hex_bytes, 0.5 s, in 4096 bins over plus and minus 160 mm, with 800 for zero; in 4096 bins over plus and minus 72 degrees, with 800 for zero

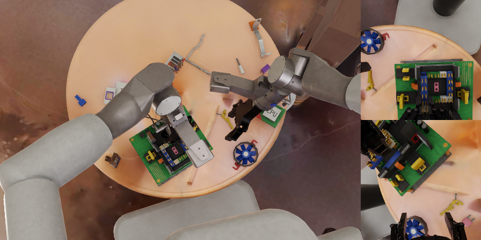R 134 1212 270, -43 86 -26, 16 36 92, 67. L 3 1175 227, 15 96 -22, -84 1 -54, 10. Camera 1304, 0 97 23, 100 0 0

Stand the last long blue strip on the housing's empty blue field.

8008008008008008000507DB8028688047FB800FFF
